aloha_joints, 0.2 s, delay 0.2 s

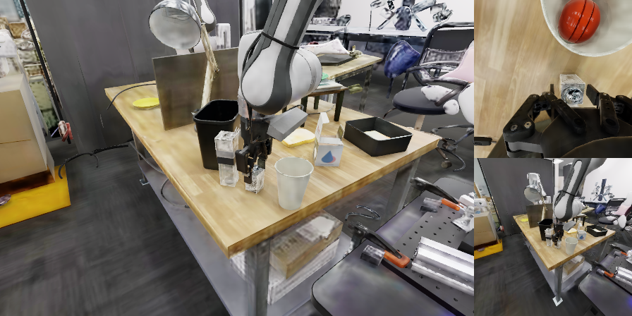R joints 29 28 -7 -134 10 162 -7, 474 189 47, 0 0 -100, -33 94 1, 64. Camera 9 565 444, 71 -49 -50, -58 -82 -3
[0.509, 0.483, -0.114, -2.330, 0.177, 2.833, -0.115, 0.72]

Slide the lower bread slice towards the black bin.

[0.543, 0.344, -0.156, -2.364, 0.133, 2.727, -0.081, 0.72]
